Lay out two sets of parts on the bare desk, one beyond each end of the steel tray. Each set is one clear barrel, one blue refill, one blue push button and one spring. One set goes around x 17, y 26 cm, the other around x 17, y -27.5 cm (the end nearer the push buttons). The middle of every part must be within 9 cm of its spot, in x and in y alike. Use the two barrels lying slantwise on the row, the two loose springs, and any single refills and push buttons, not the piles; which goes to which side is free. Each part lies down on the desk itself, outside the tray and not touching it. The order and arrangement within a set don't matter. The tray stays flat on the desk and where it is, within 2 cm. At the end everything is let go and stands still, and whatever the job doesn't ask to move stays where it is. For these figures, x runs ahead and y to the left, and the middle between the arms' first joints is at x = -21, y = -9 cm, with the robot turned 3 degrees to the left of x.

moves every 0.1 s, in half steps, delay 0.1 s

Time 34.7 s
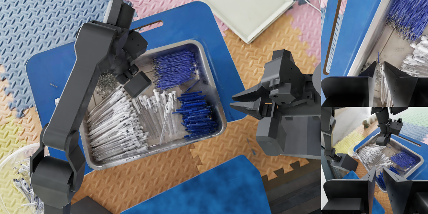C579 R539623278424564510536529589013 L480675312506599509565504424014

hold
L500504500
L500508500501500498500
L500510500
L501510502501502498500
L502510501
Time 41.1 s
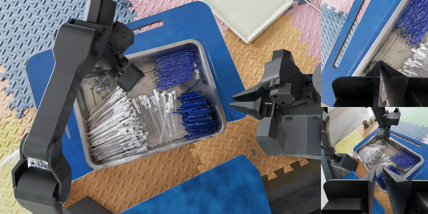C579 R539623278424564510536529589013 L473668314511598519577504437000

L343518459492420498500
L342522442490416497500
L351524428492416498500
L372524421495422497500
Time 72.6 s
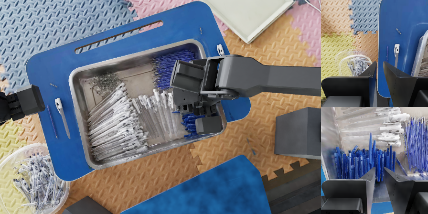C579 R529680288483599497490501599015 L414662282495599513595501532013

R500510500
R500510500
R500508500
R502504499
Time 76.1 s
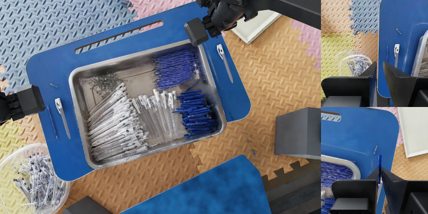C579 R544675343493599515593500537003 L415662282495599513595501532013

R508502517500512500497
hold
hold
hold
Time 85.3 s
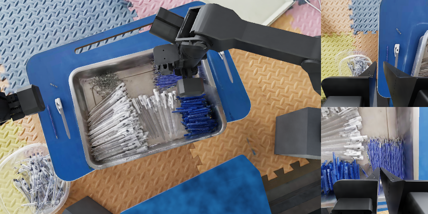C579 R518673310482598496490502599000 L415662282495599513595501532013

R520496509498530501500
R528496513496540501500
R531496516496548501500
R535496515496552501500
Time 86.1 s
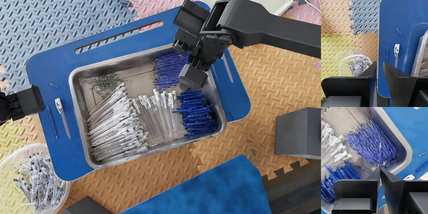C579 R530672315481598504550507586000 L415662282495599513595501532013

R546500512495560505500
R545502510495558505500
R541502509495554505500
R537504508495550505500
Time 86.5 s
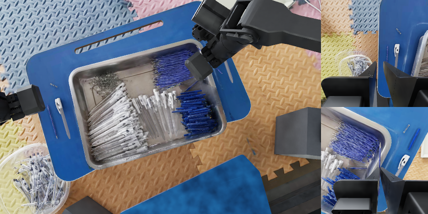C579 R539672318481598508580511559000 L415662282495599513595501532013

R534504505497544503500
R528504503497536503500
R520502501499526504500
R514502502499516502500
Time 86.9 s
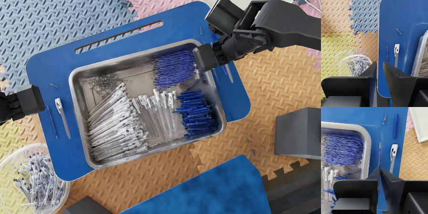C579 R546673319482598512593513533000 L415662282495599513595501532013

R504500499500506500500
hold
hold
hold
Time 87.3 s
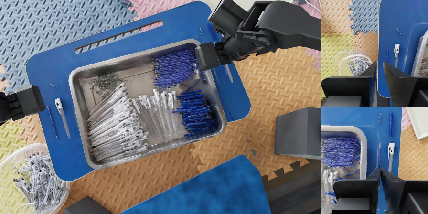C579 R547673319482598513595513529000 L415662282495599513595501532013

hold
R498520501
R497562505
R498598501
R503588497
R503542497
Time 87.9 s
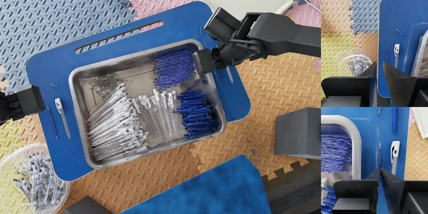C579 R547685319482598513595513529000 L415662282495599513595501532013

R500508500
hold
hold
hold
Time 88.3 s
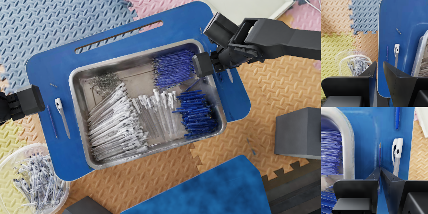C579 R547688319482598513595514529000 L415662282495599513595501532013

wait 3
R500500500499500502514
R500500500500500500513
R501500498500500500511
R500498500
R502480501
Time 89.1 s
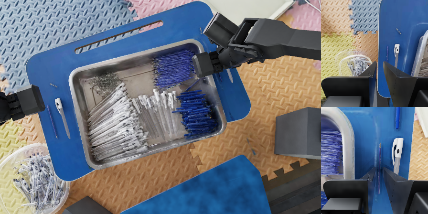C579 R547688319482598513595514529013 L415662282495599513595501532013

R501462498
R519428497
R541406492
R554396491
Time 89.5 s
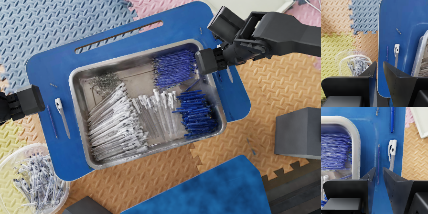C579 R549679318482598513595514529013 L415662282495599513595501532013

R558396492
R558396492
R558396490
R535436495
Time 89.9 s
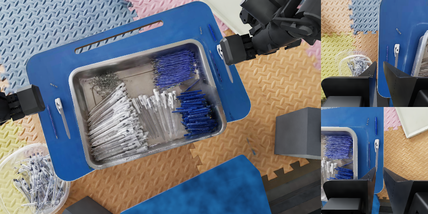C579 R562655317482597513595514528013 L415662282495599513595501532013

R511480499
hold
hold
hold
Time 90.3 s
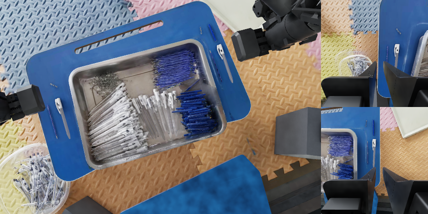C579 R563652317482597513595514529013 L414662282495599513595501532013

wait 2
L507500506500504500500
L529502522500516500500
L566504542500534500500
L603506558498552499500
L636508565500566500500
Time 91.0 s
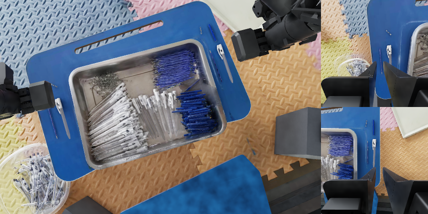C579 R563652317482597513595514529013 L423663288497599513599501517013

L668512562500578500500
L695518551500586500500
L715522531500590500500
L727524508502592501500
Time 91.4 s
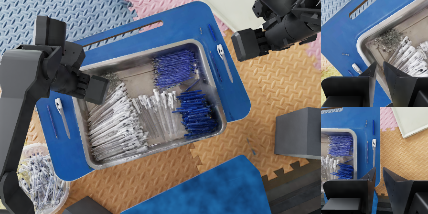C579 R563652317482597513595514529013 L463667300506599512589500455013

L732526482502592501500
L724528457502588499500
L704528438502582499500
L676528426502572499500
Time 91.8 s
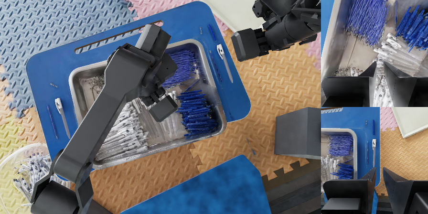C579 R563652317482597513595514529013 L508672293513599507547500412013

L643524428502560499500
L603520438500544500500
L560510462500526500500
L524504486500510500500
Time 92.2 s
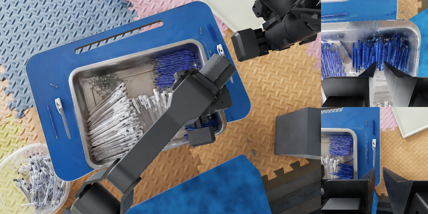C579 R563652317482597513595514529013 L529676282515599503517500401013

hold
hold
hold
hold
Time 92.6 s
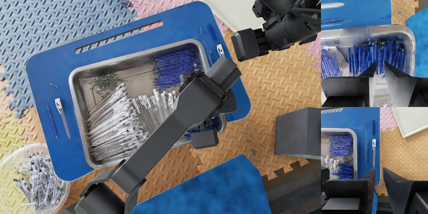C579 R563652317482597513595514529013 L531677281515599503515500401013

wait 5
L500502500
L499508502
L501510502
L501508502
L501510502
L501508502
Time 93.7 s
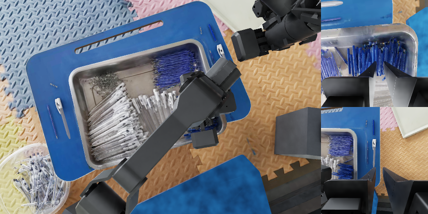C579 R563652317482597513595514529013 L531678281515599502515500401013

L502506501
L501508498
L501510498
L500512500
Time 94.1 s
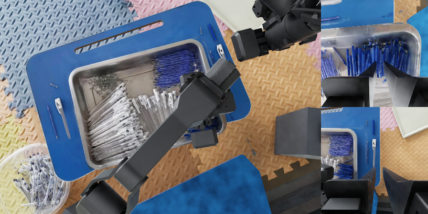C579 R563652317482597513595514529013 L531680281515599502515500401013

L501508502
L500506500
hold
hold
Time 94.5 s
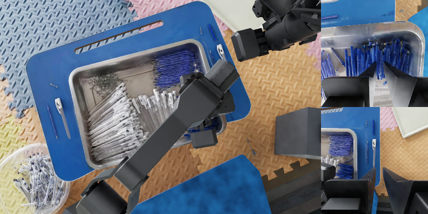C579 R563652317482597513595514529013 L531681281515599502515500401013

hold
hold
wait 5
L500500500500502500487
L501500498500502500487
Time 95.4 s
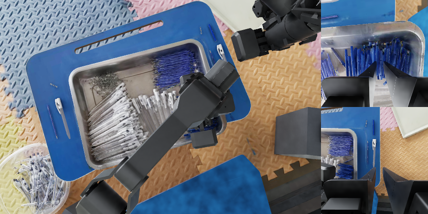C579 R563652317482597513595514529013 L531681281515599502515500401008

hold
hold
L500480500
L498460499
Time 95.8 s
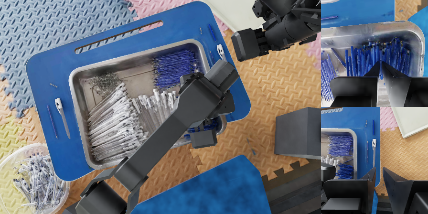C579 R563652317482597513595514529013 L531681281515599503514500401003

L486442505501484498497
L474438506501468498497
L480462507501474498497
L493484502500492500497
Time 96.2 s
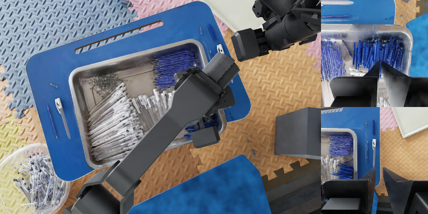C579 R563652317482597513595514529013 L527670282515599505529500404003

hold
hold
hold
hold
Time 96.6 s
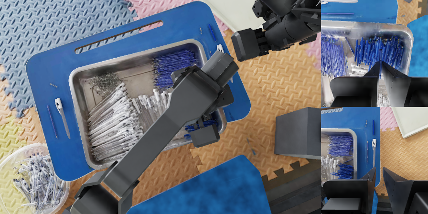C579 R563652317482597513595514529013 L527670282514599504528500404003

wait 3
L492500508502494501497
L465500530502482501497
L425500557500466500497
L382502581500452500497
L348502592500438500497
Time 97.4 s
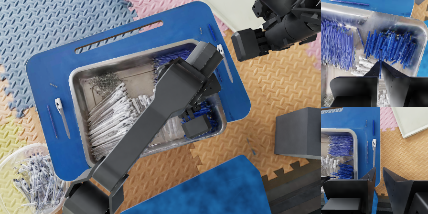C579 R563652317482597513595514529013 L518670289514599507542500409003

L320504589498428499497
L295504579498422499497
L280502560500418500497
L275504538500416500497
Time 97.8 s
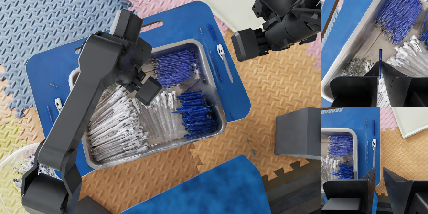C579 R563652317482597513595514529013 L480671306509599512581500441003

L279506515500418500497
L295506494500424500497
L319506480500434500497
L354504472501444498497
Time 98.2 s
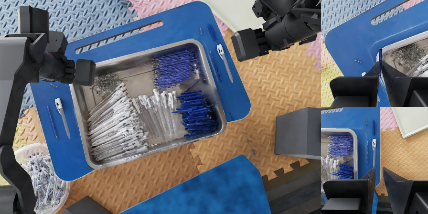C579 R563652317482597513595514529013 L438671308500599515600501493003

L393504474501458498497
L437502481500476500497
L475500491500490500497
hold
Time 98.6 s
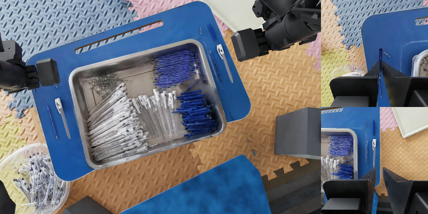C579 R563652317482597513595514529013 L419672304496599515598501519003

hold
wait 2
L499522502
L501568504
L499604502
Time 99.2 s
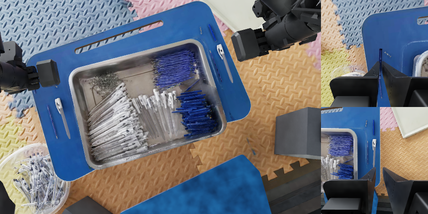C579 R563652317482597513595514529013 L418675304496599515598501519003

L501592498
L501544498
L499508502
hold
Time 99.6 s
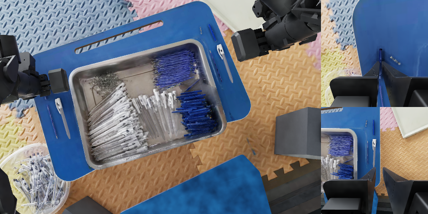C579 R563652317482597513595514529013 L419689303496599515598501519003

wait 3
L500500500500500500514
L500498500500500500511
L500498500500500500509
L500496500500500500495
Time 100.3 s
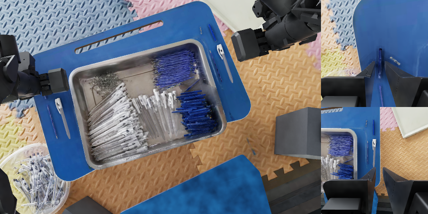C579 R563652317482597513595514529013 L419688303496599515598501519015

L500480500
L500462500
L486430484
L471406470
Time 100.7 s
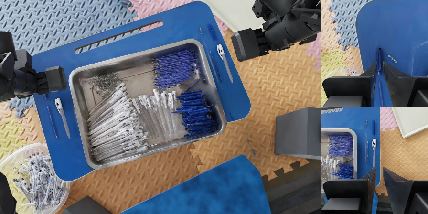C579 R563652317482597513595514529013 L418683303496599515598501519011

L459394460
L462396457
L477438475
L494480490
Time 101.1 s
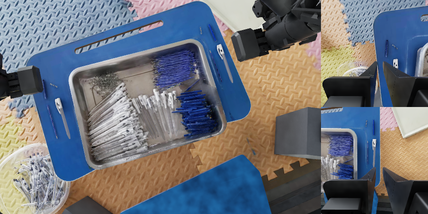C579 R563652317482597513595514529013 L411663296496599515598501519011

hold
hold
hold
hold
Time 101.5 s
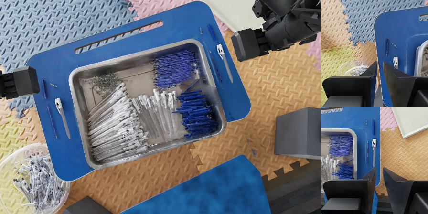C579 R563652317482597513595514529013 L411662296496599515598501519011

hold
hold
hold
hold
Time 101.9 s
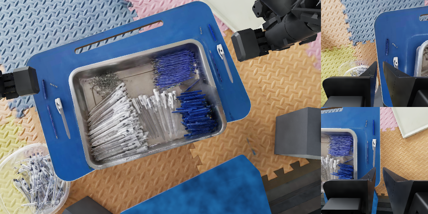C579 R563652317482597513595514529013 L411662296496599515598501519011

hold
hold
hold
hold
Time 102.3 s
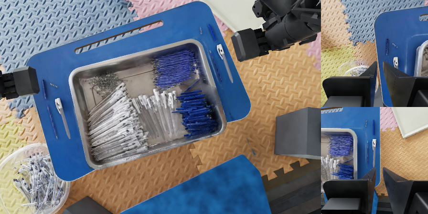C579 R563652317482597513595514529013 L411662296496599515598501519011

hold
hold
hold
hold
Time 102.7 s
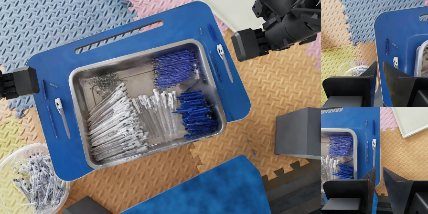C579 R563652317482597513595514529013 L411662296496599515598501519011

done
